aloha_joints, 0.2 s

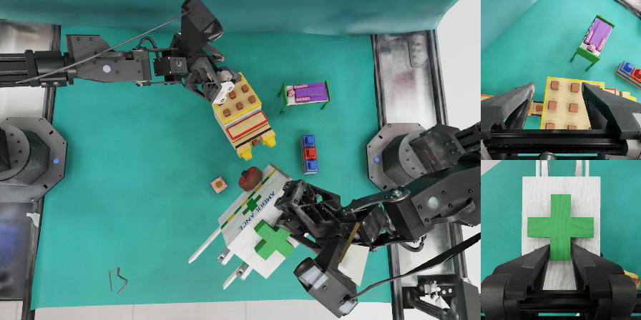R joints 28 -13 14 -10 62 -24, -157 -116 284, -9 49 -87, 59 73 35, 22. L joints 15 4 19 24 20 -45, 164 -17 200, 34 -68 -65, -80 -57 18, 54. Camera -145 -12 826, 18 -5 -98, 0 -100 5
[0.267, 0.077, 0.323, 0.425, 0.345, -0.778, 0.82, 0.497, -0.227, 0.237, -0.172, 1.074, -0.418, 0.33]

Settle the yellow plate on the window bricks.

[0.286, 0.140, 0.176, 0.306, 0.624, -0.673, 0.81, 0.497, -0.227, 0.237, -0.172, 1.074, -0.418, 0.00]
